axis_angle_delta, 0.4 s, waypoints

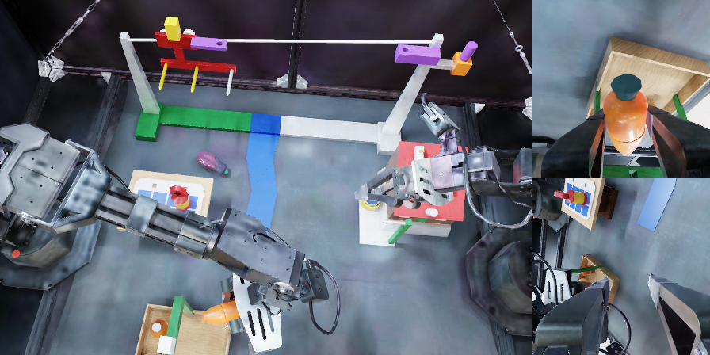R 53 -121 241, 9 76 -64, 28 -64 -71, 32. L -124 78 114, -11 34 -93, -95 -32 -1, 27. Camera -230 25 838, 44 2 -90, 9 -100 2

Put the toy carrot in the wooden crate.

right position: 0.0 -0.1 0.0; rotation: 0.53 0.81 -0.26 0.6; gripper: 3.2
left position: -8.3 3.3 -3.0; rotation: -0.07 0.02 -1.00 19.8; gripper: 1.6
